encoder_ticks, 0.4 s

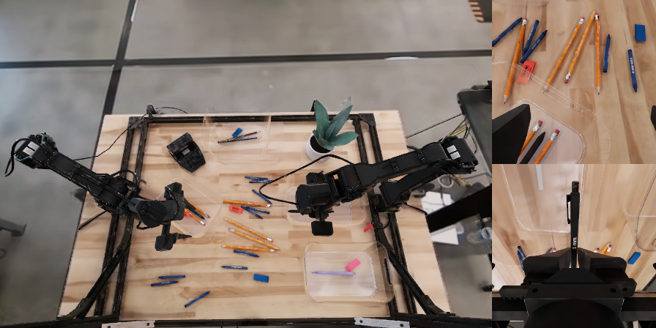R joints 11 81 57 -52 2 11, -50 -175 128, -2 28 -96, -100 -1 2, 9. L joints -28 59 43 -34 -15 -19, -94 184 177, -6 -68 -73, -100 5 3, 79. Camera -307 7 1033, 42 1 -91, -1 -100 -2
2170,2964,2700,1461,2066,2173,9,1735,2725,2533,1667,1879,1828,79

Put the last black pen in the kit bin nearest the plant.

2157,2921,2659,1456,2067,2145,0,1735,2725,2533,1667,1879,1828,79
